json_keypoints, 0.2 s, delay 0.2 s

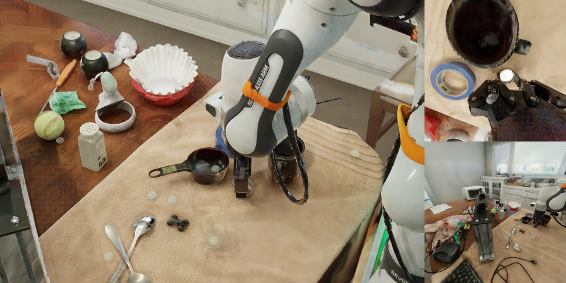R 371 -141 12, 0 0 -100, -32 95 0, 44. Camera 38 814 1084, 28 -67 -68, -92 -38 0
{"arm": {"points": [371.9, -140.9, 132.0, 381.4, -171.1, 11.9, 361.2, -110.6, 12.0]}}

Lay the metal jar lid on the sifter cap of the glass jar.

{"arm": {"points": [380.8, -140.1, 187.3, 384.0, -150.9, 67.3, 376.7, -129.1, 67.4]}}
